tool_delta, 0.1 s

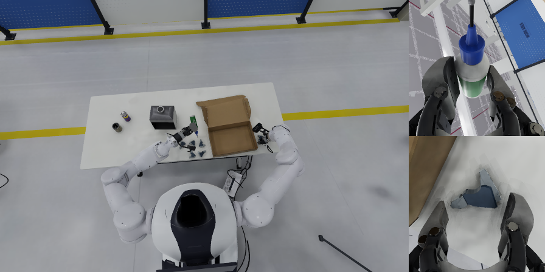R 406 1321 508, -20 96 19, 72 1 69, 71. L -70 1112 523, 79 -1 62, -32 85 42, 36. Camera 1335, -1 93 38, 100 1 0

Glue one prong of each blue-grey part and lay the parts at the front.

R502500493500500500501 L499500496499498496487
